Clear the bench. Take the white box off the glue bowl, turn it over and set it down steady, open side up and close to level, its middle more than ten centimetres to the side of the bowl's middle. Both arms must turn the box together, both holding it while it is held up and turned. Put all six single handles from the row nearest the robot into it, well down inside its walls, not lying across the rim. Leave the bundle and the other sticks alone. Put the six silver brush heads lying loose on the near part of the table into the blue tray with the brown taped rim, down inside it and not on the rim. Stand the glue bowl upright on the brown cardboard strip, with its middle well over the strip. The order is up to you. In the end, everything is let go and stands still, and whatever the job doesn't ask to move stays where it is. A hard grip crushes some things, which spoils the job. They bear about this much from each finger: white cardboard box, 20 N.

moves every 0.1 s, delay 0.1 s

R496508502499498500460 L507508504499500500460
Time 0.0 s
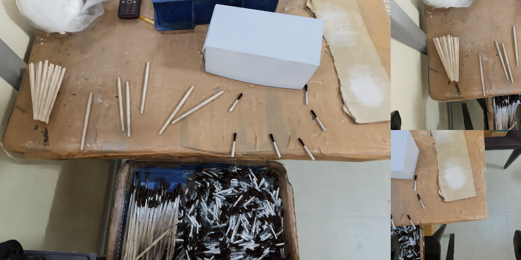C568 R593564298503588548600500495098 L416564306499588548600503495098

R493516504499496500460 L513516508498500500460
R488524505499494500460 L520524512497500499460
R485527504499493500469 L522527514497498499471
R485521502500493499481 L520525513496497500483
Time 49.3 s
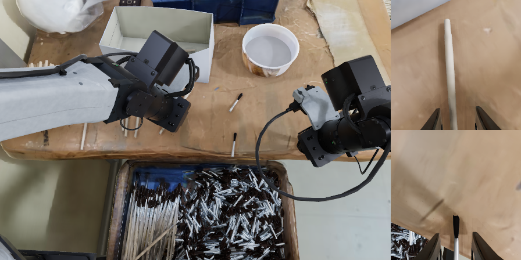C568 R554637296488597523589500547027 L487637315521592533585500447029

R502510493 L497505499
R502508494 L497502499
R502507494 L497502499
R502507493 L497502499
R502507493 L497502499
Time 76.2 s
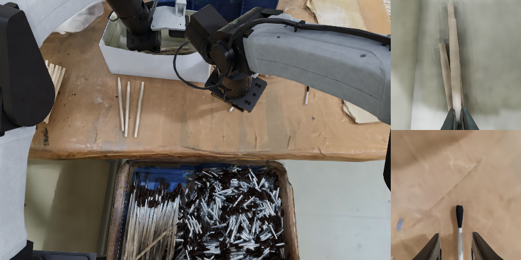C568 R520636323511597522584503445027 L475634355521597513507512401006

R502514490496500498500 L503487512505503495495
R502514490495499498500 L503487512505503495495
R502514491496499498500 L503487512505502496495
R501511492496499499500 L503488512505501497495
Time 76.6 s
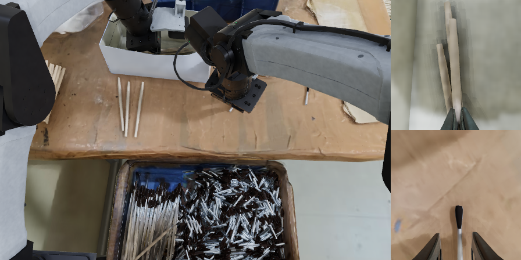C568 R520638322512597521583502445027 L475634355523596513506512401006

R499506495 L503491508504501498495
R499503497 L501496504
R499503497
R499503497
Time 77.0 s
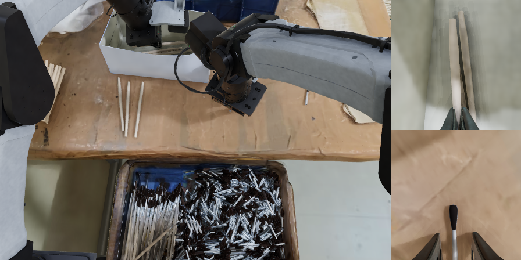C568 R521639321513597520584500445027 L476632357526595516505515401006

R499503497
R499503497
R499503497
R499503497
R499503497
R499503497
R499503497
R500503498
R500503497499500500472 L500498500500499500520
R500503498499500500472 L500497500500499500520
R500503498499500500492 L502483503500494499513
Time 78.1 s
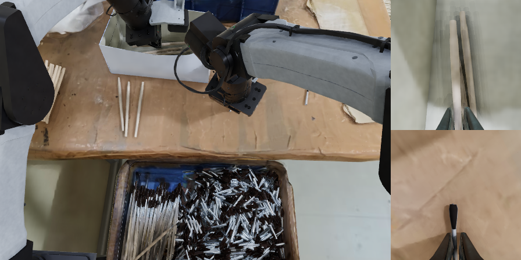C568 R521639321513597520584500445006 L476632358526595516505516401017

R501501499 L504470505500489499500
R501501498 L504462500500483499500
R501501499 L504463493499478499500
R501501499 L501475489497481500500
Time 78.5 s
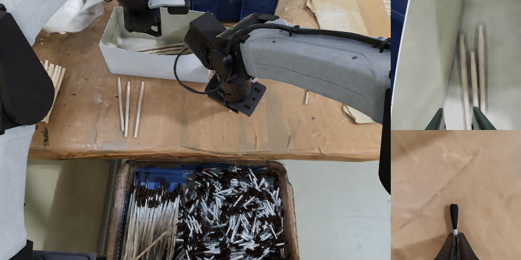C568 R520639321513597520584500445004 L477623360526594521515517403024

R499487501501500501497 L501467485500481499500
R497472504503500502497 L502460481502482498500
R494460507505500504497 L501459476501481498500
R490452499506500504497 L499463470501478498500
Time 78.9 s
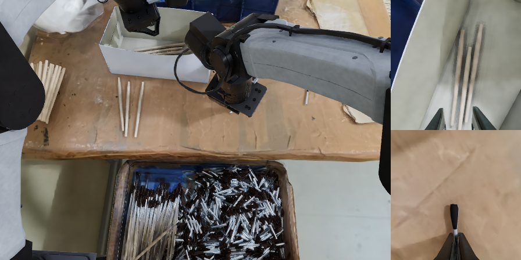C568 R521639319513598517584498445004 L476617357523595522532514406024

R486445493508501504497 L497471463499474498500
R481447485509501505497 L495480460498474498500
R479453481510502505497 L495484463499475498500
R482464477509503504497 L494488467499477499500
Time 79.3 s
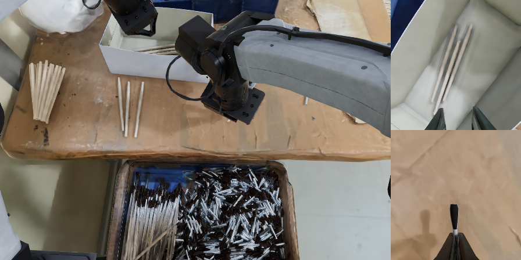C568 R517633312513598515585497448004 L475609349521594527553513416024

R488475470506504502497 L493494467499478499500
R491481468506505501497 L493497468500479499500
R491481470506505501497 L493498467500479499500
R489481471507505502497 L493500469500479499500
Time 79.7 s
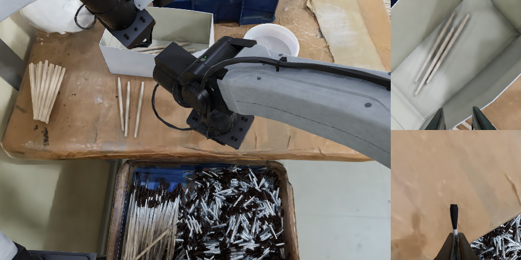C568 R512632299514598514586495449004 L473609341518594531569511428024

R489482471507505502497 L493503470500478498500
R489484472507505503497 L492506471500479498500
R488487474507504503497 L492510470500478499500
R486490475507505504497 L493512471500478499500
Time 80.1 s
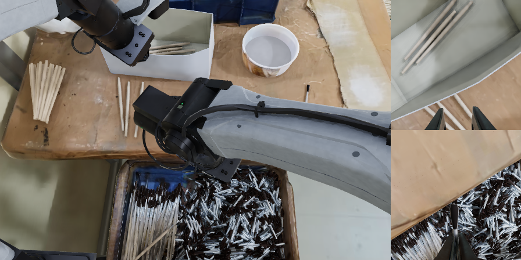C568 R508635285517598513585492449004 L471611334514593534581508442024

R485492477507505505497 L493513472500479499500
R484498479507505506497 L492515473501478499500
R483504481506504506497 L492517474501478499500
R484507483506504505497 L492516474501478499500
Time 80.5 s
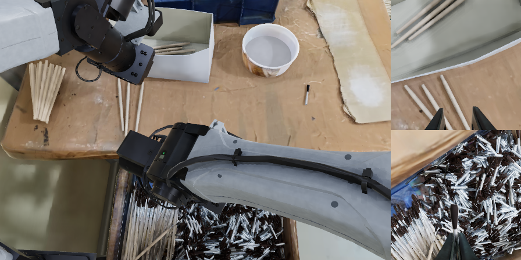C568 R504639273517598514585493448004 L470616327510593536591506459024

R485514486505504504497 L491518475501478499500
R487523488503504503497 L491520475501478499500
R490526489502504502497 L491520476501478499500
R490528490502504502497 L491522477501481500500
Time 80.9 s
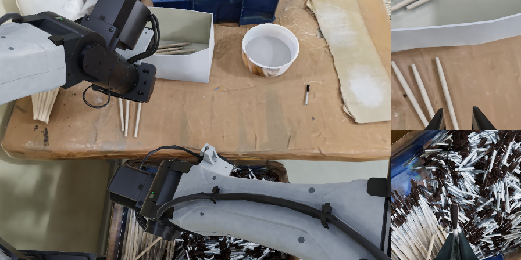C568 R500647266513598515585496448004 L469623322506593537597503477024

R488528492502503502497 L491523480502483500500
R488528494502503502497 L490523482502485500500
R489528496502503502497 L491521485501489501500
R489525498502503503497 L492518488501492502500
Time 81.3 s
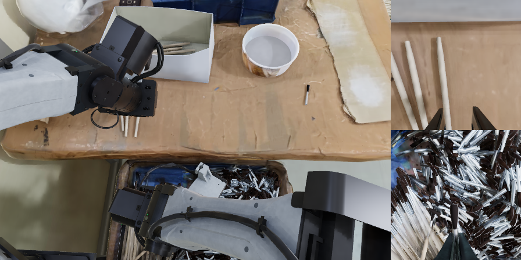C568 R497659261513598513585496447004 L469631318503592539600500492024

R490521500502502503497 L493517489501495503500
R492516501502502502497 L492518488499497504500
R492511503503502502497 L491518489498498505500
R491508504503502503497 L492517490498499505500
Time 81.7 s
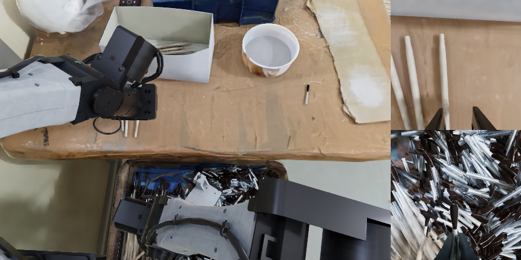C568 R495669259512599512584496446004 L468633318503591541600498496024

R490505505503501503497 L492516491498499505500
R491503506503501503497 L491516490497499505500
R491502506503501503497 L490515491497499505500
R490501506503501503497 L491514491498499504500
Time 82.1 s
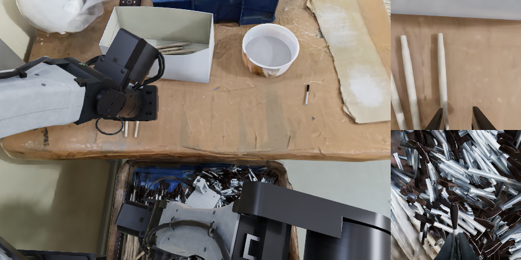C568 R495673258512599511584496446004 L469635318503591541600499496024

R491501506503501502497 L492513492498499504500
R490501506503501502497 L491514491497499504500
R488498507503501503497 L491514490497499504500
R486494509504501504497 L491512491498499504500
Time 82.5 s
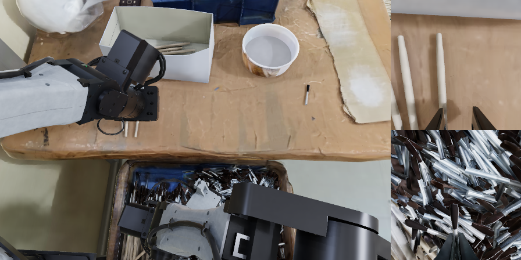C568 R496677257513599510584494446004 L469636319503591541600499496024

R485491510504501505497 L491510491498500504500
R485490510504501505497 L490511490497499504500
R486490509504501504497 L490511490497499504500
R487490509504501504497 L492509491498500504500
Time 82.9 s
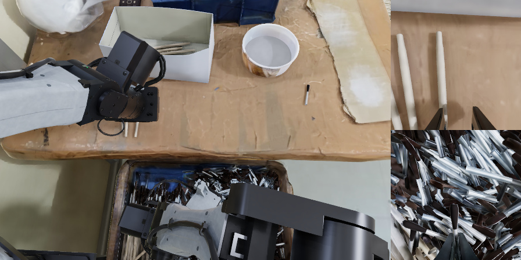C568 R496677257513599510584494446004 L469636319503591541600499496024

R487491509504501504497 L492509492498500504500
R488491509504501504497 L492508492498499504500
R490492508504501503497 L492508492498499504500
R494493506503501502497 L492508492498500504500
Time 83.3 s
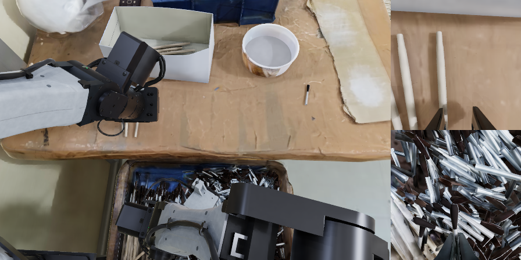C568 R494677258511599511584497446004 L469636319503591541600499496024

R496494504 L492508492498500504500
R498495502 L492508492498500504500
R497495502 L492508492498499504500
R497496501 L492508492498500504500
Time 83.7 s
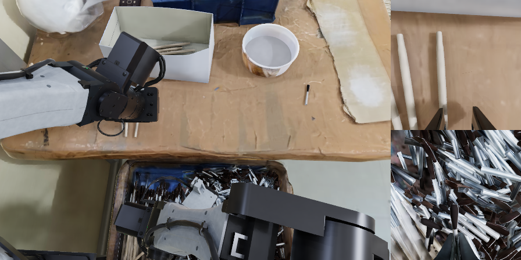C568 R493676259511599513584498445004 L469636319503591541600499496024

R498496501 L492508492498500504500
R498498501 L492508492497500504500
R500499500 L492508492497500504500
L492508492498499504500
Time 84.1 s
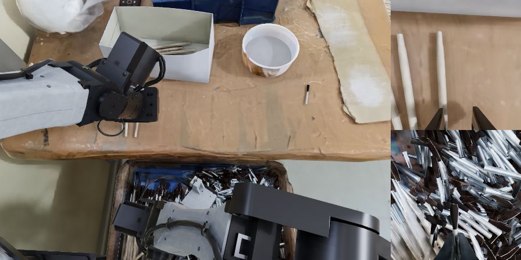C568 R492675259509599514584500445004 L469636319503591541600499496024

L492508492498500504500
R500499500500500500535 L492508492497500504500
R500497500500500500535 L492508492497499504500
R503483502501498499521 L492508492497500504500
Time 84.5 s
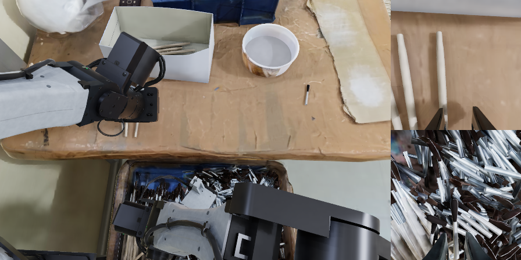C568 R492675259509599514584500445027 L469636319503591541600499496024

R505470504502496499500 L492508492498500504500
R507461508503494499500 L492508492498500504500
R511460510503493498500 L492508492497500504500
R517466510503492496500 L492508492497500504500
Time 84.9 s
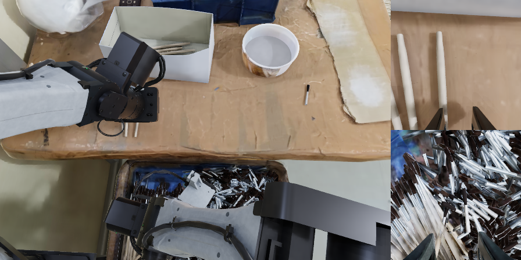C568 R490664261506598516585503447037 L469636319503591541600499496024

R520470514503492494500 L492508492497500504500
R522471517502492494500 L492508492497500504500
R522470519502492494500 L492508492497500504500
R516481515502493495500 L492508492497500504500
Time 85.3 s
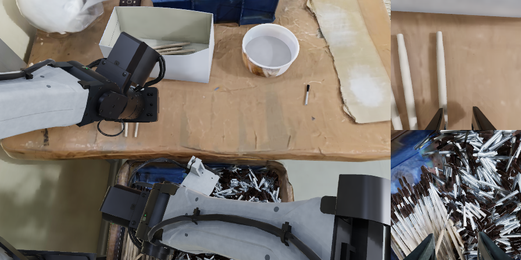C568 R494651265507598520588503453037 L469636319503591541600499496024

R515474522502492495500 L495490494500499502500
R517466530502490495500 L498472496503499501500
R514461538502490497500 L497467495
R508461540503489499500 L501462500505499498500
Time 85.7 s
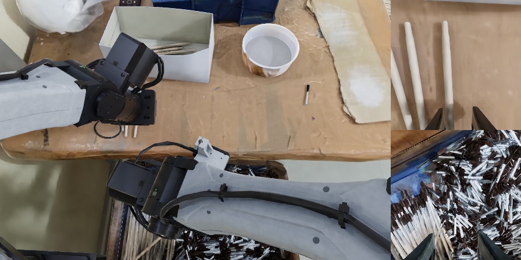C568 R499641272510597521591500458037 L467635316500592538600501496024

R508469536502488497500 L502462502505499498500
R507484524500490496500 L504468505505499498500
R508486526500490496500 L505481509505499498500
R509484530500490496500 L504494509504499498500
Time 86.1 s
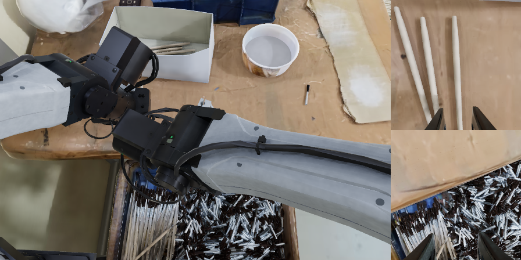C568 R501630283508597524594501465037 L465631314499593537600502496024

R511481537501490496500 L502504508502499500500
R508487528501491497500 L502505505
R509491528500490496500 L500510502
R510493531499490495500 L500510502
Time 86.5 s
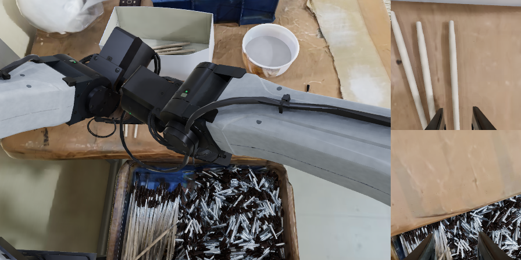C568 R503624293508596526596500471037 L466632315500592538600502496024

R511491540500489495500 L499515500
R509500530499491495500 L497512498
R511508528498490493500 L499509500
R513512530496489492500 L501506503
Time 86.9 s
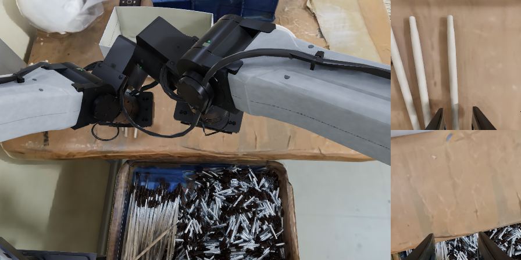C568 R505617304505595530597502477037 L466636315500592538600502496024

R516511539497489492500 L502507504
R512512529497491493500 L501505503
R512513527497489493500 L501502502
R513514530496488493500 L500502501
